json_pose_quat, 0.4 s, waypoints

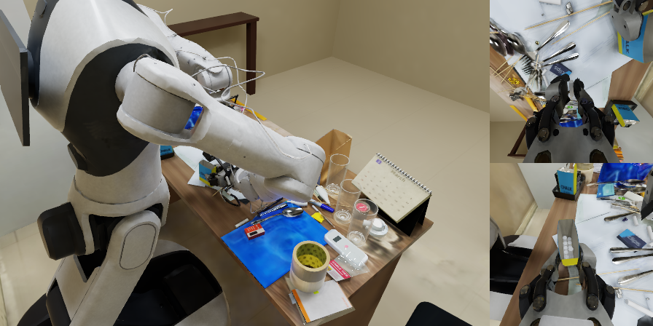R 241 38 57, -16 91 -38, 99 17 0, 28. L 357 103 107, 3 -16 -99, -99 12 -5, 7. Camera -190 -734 784, 48 63 -61, 80 -60 0
{"right": {"position": [0.241, 0.038, 0.057], "rotation": [0.428, -0.534, -0.635, -0.359], "gripper": 0.028}, "left": {"position": [0.357, 0.103, 0.107], "rotation": [0.040, 0.658, -0.749, 0.069], "gripper": 0.007}}

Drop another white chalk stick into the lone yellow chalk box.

{"right": {"position": [0.242, 0.038, 0.057], "rotation": [0.427, -0.535, -0.635, -0.359], "gripper": 0.024}, "left": {"position": [0.284, 0.061, 0.156], "rotation": [0.114, 0.739, -0.644, 0.161], "gripper": 0.000}}
